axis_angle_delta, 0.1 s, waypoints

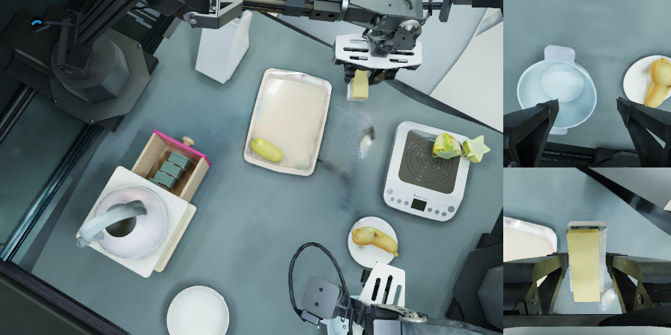R -237 18 69, 1 -3 -100, -41 91 -3, 36. L 151 198 112, -1 0 -100, -98 -19 1, 61. Camera 135 -18 766, -16 -9 -98, -48 87 -1

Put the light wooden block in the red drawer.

right position: 2.7 -0.8 2.0; rotation: 0.44 -0.38 0.81 0.5; gripper: 2.9
left position: 0.0 0.0 0.1; rotation: -0.32 -0.24 0.92 0.2; gripper: 6.2
